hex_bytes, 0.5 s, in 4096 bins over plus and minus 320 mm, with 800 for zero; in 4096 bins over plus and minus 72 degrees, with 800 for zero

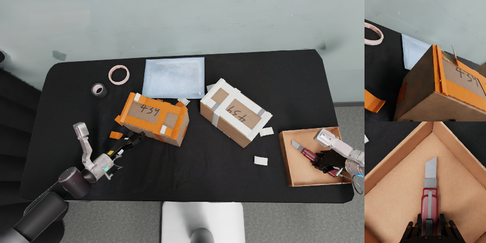R 426 843 96, -27 93 25, 66 0 75, 28. L -247 795 190, 50 43 75, 79 -58 -20, 69. Camera 863, -8 96 29, 100 8 0

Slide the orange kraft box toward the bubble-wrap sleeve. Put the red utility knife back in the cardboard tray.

8007FE8028018017F552E83083C7767E680183B000
